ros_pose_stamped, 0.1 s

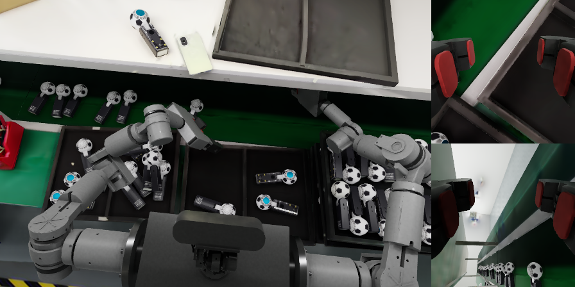R 828 -177 256, 78 60 -20, -4 -26 -96, 106. L 517 73 93, 28 -34 -90, -80 -61 -2, 106. Camera -15 10 1226, 41 3 -91, 11 -99 2
right_pose: {position: {x: 0.8279, y: -0.1768, z: 0.2557}, orientation: {x: -0.722, y: 0.277, z: -0.332, w: 0.539}}
right_gripper: {position: 0.1060}
left_pose: {position: {x: 0.5174, y: 0.0725, z: 0.0931}, orientation: {x: 0.872, y: -0.435, z: 0.205, w: 0.091}}
left_gripper: {position: 0.1060}

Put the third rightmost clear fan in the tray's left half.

right_pose: {position: {x: 0.8292, y: -0.1808, z: 0.2541}, orientation: {x: -0.720, y: 0.275, z: -0.331, w: 0.545}}
left_pose: {position: {x: 0.6251, y: 0.1672, z: 0.0981}, orientation: {x: 0.926, y: -0.284, z: 0.245, w: 0.036}}
